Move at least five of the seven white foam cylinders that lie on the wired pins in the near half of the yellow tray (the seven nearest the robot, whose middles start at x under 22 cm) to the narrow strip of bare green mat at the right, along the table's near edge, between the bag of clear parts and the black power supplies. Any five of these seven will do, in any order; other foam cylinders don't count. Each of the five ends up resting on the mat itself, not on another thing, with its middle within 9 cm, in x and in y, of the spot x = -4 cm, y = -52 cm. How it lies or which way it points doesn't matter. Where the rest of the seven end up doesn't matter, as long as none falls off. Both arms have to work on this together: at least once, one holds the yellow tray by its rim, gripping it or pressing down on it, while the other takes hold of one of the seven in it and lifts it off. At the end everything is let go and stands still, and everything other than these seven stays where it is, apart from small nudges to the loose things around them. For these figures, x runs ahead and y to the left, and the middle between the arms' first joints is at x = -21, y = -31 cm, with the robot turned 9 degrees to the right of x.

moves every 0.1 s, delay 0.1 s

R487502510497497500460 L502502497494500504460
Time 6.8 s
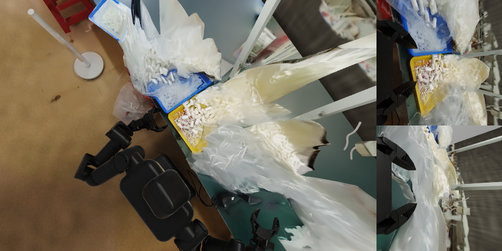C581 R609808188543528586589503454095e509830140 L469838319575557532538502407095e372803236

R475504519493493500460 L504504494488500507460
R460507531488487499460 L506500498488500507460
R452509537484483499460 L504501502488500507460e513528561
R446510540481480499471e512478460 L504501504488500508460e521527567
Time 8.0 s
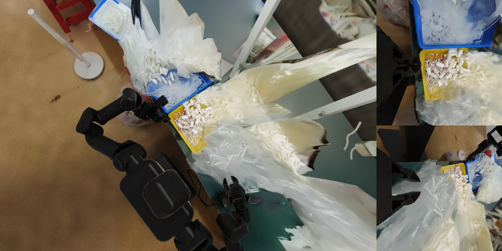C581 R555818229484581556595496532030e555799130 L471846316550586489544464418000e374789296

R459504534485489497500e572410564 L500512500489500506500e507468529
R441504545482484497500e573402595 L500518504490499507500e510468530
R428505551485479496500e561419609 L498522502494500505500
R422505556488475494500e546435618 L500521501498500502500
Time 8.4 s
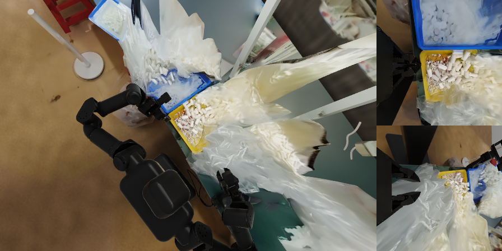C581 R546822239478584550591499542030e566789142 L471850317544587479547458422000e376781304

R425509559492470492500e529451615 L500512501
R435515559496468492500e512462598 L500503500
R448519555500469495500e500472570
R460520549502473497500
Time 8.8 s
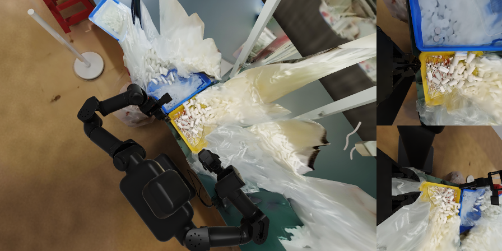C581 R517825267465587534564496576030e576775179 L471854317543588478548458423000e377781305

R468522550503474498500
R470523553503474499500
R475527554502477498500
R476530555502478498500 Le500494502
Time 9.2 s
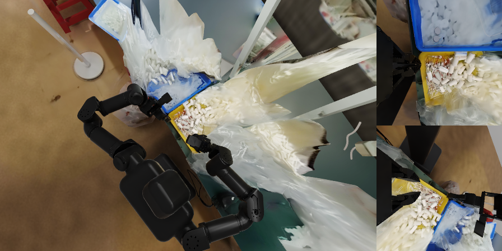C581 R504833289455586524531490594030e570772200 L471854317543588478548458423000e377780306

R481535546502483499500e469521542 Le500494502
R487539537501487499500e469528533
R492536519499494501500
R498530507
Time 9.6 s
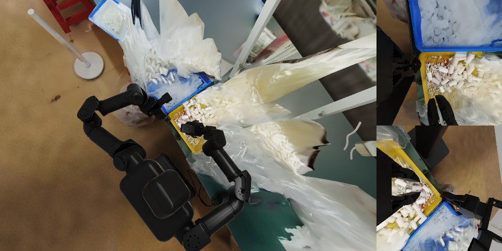C581 R497847304452586516511488599030e560778214 L471854317543588478548458423000e377779306

R502518501
R499507500
hold
hold
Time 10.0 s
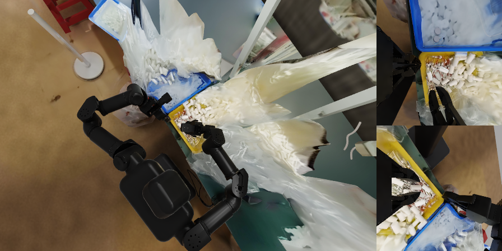C581 R497851304452586516512488599030e558781215 L471855317543588478548458423000e377779306

hold
L501502500
L501505500
L500505499
L499504499
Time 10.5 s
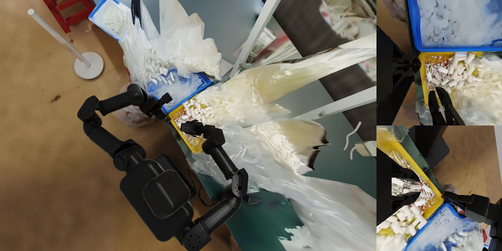C581 R497851304452586516512488599030e558781215 L472856317543588478547458423000e377779306

L500505500
L500504499
L499505499
L500505500
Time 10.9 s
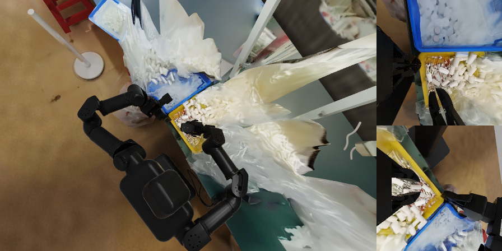C581 R497851304452586516512488599030e558781215 L472857317543588479547458423000e377779306

L500504500
L500504500
L500506500
L499505500
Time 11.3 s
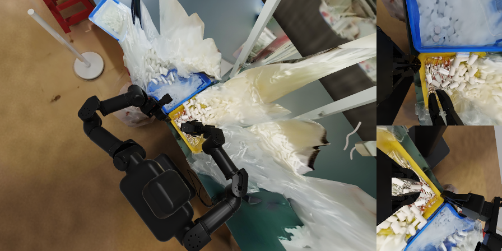C581 R497851304452586516512488599030e558781215 L472858317543588478547458423000e378779306

L498507500
L500500500500500500500
L500500500
hold
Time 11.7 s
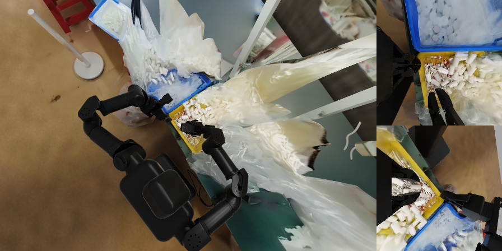C581 R497851304452586516512488599030e558781215 L472858317544587478547457423000e378779306

hold
hold
L500502499
L500502499
L499502500
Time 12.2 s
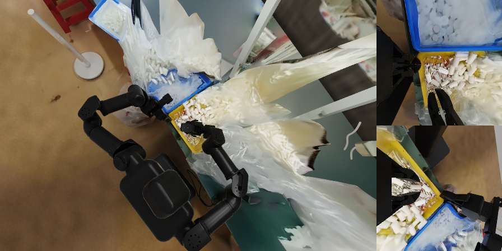C581 R497851304452586516512488599030e558781215 L473858317544587478547457423000e378779306

L499502500
L499503500
L499503500
L499502500
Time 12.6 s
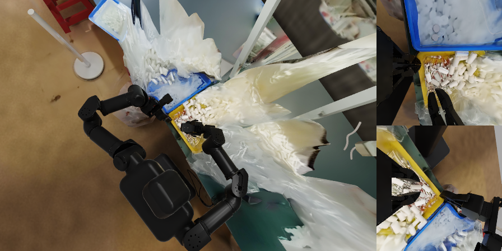C581 R497851304452586516512488599030e558781215 L473858317544587478546457423000e378779306

L499502500
hold
L499501500
hold
L499502500
L499502500
R502507501 L499502500
R504515502
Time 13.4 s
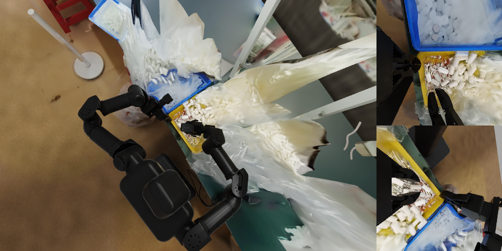C581 R498852304452586516512488599030e557781215 L473858317544587478547457423000e378779306

R504519501
R502517501 L499501500
R501513501
R501510501
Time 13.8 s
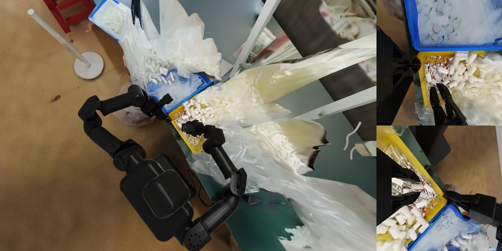C581 R499859305452586516512488599030e556784215 L473858317544587478547457423000e378779306

R501505500e498508498 L499500500
Re499506498
hold
L499501500
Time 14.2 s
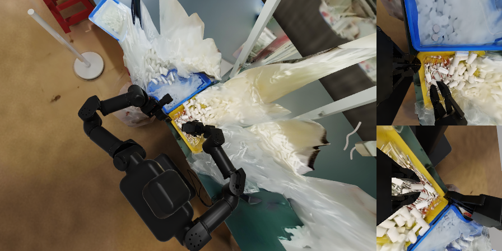C581 R499860305452586516511488599030e555786215 L473858317544587478547457423000e378779306

L499502500
R501499500500500500476 L499502500
R500498500500500500476 L499502500
R500498500500499500483 L499501500
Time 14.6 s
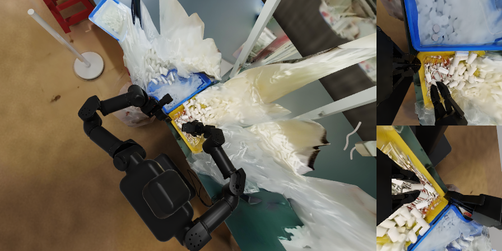C581 R499860305452586516512488599018e555786215 L473858317544587478547457423000e378779306

R500499500500499500495 L499500500
R501500501500500500495
R501500500500500499495
hold
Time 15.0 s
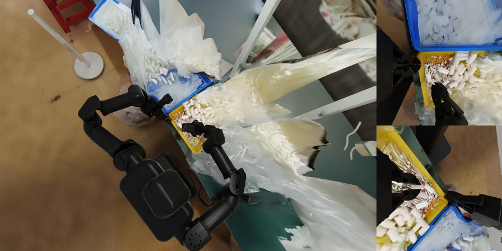C581 R499860305452586516511488599012e555786215 L473858317544587478547457423000e378779306

L500501500
hold
L500502500
R500487500 L500502500
R500473500
R503460487501503500490
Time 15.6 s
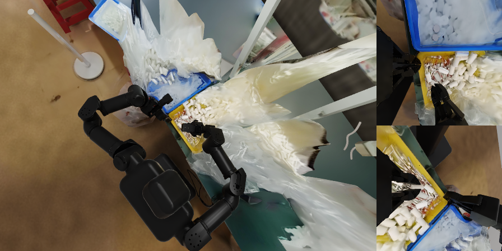C581 R498855305452587515511488599012e558784213 L473858317544587478547457423000e378779306

R506455473502507500490 L500501500
R508461454503509500490e533495456 L500500500
R507468442503510500490e531502447
R507478433502512500490
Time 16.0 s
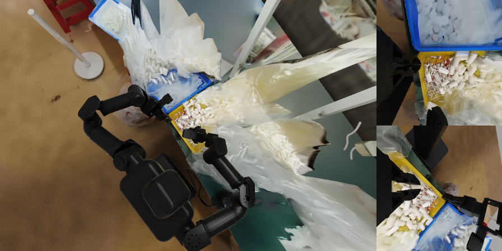C581 R503840288456587524525486596012e568780199 L473858317544587478547457423000e378779306

R507482432503513499490
R509488430503513499490
R510490430502514500490
R513494431502515500490e499518429 L500501500
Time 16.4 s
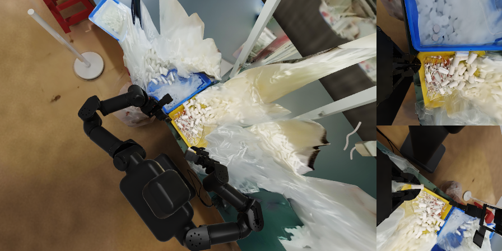C581 R508835261464586535544483588012e573783172 L473858317544587478547457423000e378779306

R516496433503514499490e493513421
R520504434502514500490
R525510436502514499490
R529523443501513499490 L500502500
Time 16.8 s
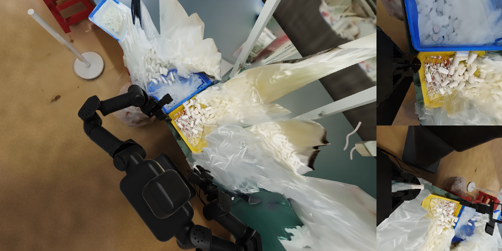C581 R515836234473585545561479577012e568780139 L473858317544587478547457423000e378779306

R537532450501513499490
R522544458498508501490
R512549469497505502490 L500501500
R504544483498503502490 L500500500
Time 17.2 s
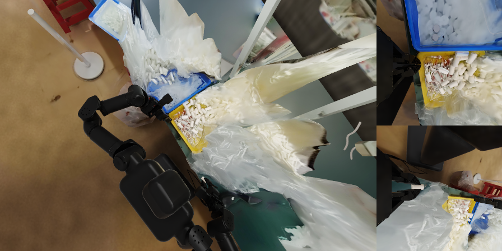C581 R527850220480584551569475568012e556766114 L473858317544587478547457423000e378779306

R502538489498502501490 L500499500
R498525497
R499518498 L500500500
R499508499
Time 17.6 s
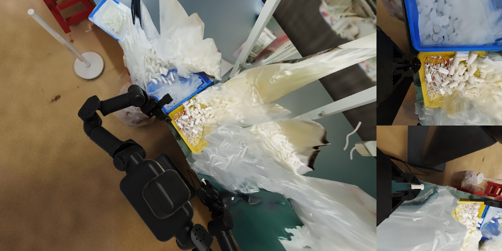C581 R527861218481585550570476567012e556768114 L472858317544587478547457423000e378779306

R499503498 L500501500
L500502500
hold
L500501500
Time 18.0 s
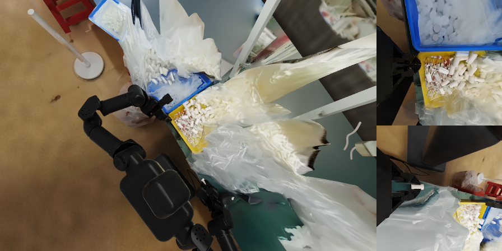C581 R527862218481585550570477567012e556769115 L472858317544587478547457423000e378779306

L500500500
R500500500500500500516
R500499500500500500516
R500498500500500500513
R500497500500500500505 L500501500
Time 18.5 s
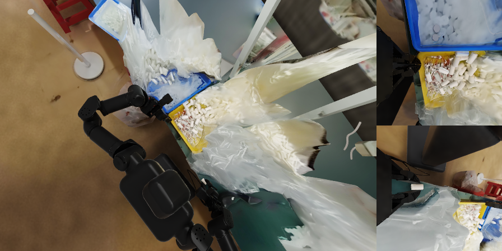C581 R527862217480585550570477567025e556768114 L472858317544587478547457423000e378779306

R500484501
R500470501
R492460516499504501500 L500502500
R483457529498508503500
